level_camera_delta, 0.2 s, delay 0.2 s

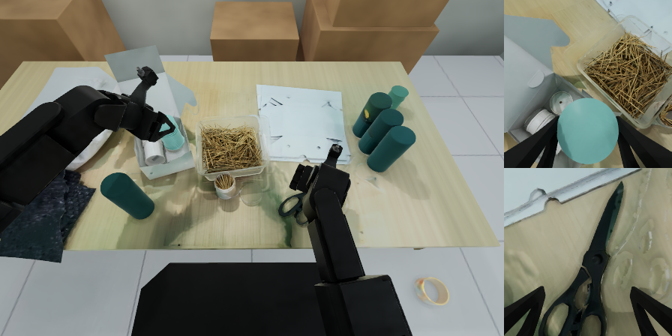R 179 566 263, 11 94 33, 90 4 -43, 89. L -219 429 377, 36 80 49, 81 -1 -58, 57. Base. Camera 612, 1 86 50, 100 -1 0

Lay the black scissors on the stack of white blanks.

R504506499496503497501 L500500500500500500490
